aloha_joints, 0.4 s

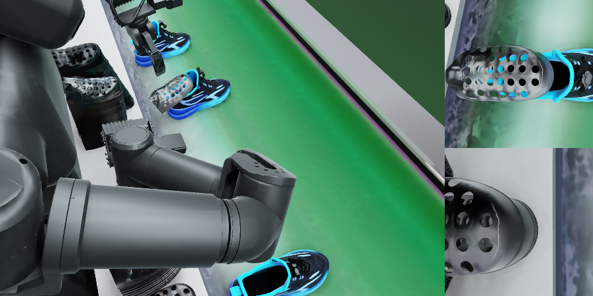R joints 108 -164 -60 -136 -156 -37 -72, 90 16 56, -18 1 -98, -1 -100 -1, 86. L joints 99 81 89 -136 156 39 72, 255 331 193, 9 2 -100, 19 -98 0, 108. Camera 153 -413 793, 23 54 -81, 92 -40 0
[1.720, 1.418, 1.560, -2.381, 2.729, 0.681, 1.265, 1.00, 1.886, -2.855, -1.040, -2.381, -2.727, -0.648, -1.255, 0.79]

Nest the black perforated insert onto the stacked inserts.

[1.754, 1.457, 1.498, -2.362, 2.578, 0.617, 1.176, 1.00, 1.903, -2.882, -1.004, -2.353, -2.694, -0.667, -1.241, 0.55]
